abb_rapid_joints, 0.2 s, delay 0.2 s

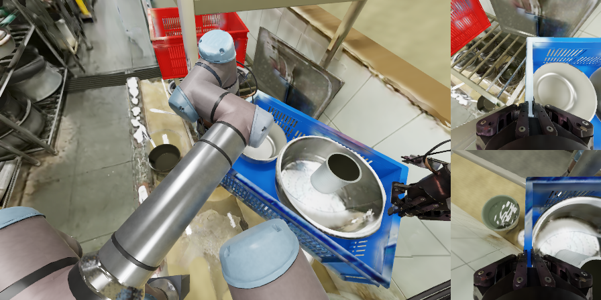R joints 18 -104 89 -66 -98 -29, 195 -508 959, -17 11 -98, 67 74 -3, 10. L joints 50 -80 75 -104 -91 -177, 577 -92 951, 22 -20 -95, -67 -74 0, 10. Camera 133 -8 1432, 53 -8 -85, -8 -100 4
T_ROB_R: MoveAbsJ [17.5,-103.7,89.2,-65.9,-97.6,-28.6], vmax, fine, tool0;
T_ROB_R: g_MoveTo 9.5;
T_ROB_L: MoveAbsJ [50.1,-79.8,75.5,-103.7,-90.9,-176.8], vmax, fine, tool0;
T_ROB_L: g_MoveTo 9.7;

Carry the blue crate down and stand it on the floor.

T_ROB_R: MoveAbsJ [31.0,-92.5,79.1,-68.7,-99.4,-40.4], vmax, fine, tool0;
T_ROB_R: g_MoveTo 0.2;
T_ROB_L: MoveAbsJ [45.0,-100.2,94.0,-100.5,-81.5,-205.9], vmax, fine, tool0;
T_ROB_L: g_MoveTo 0.0;
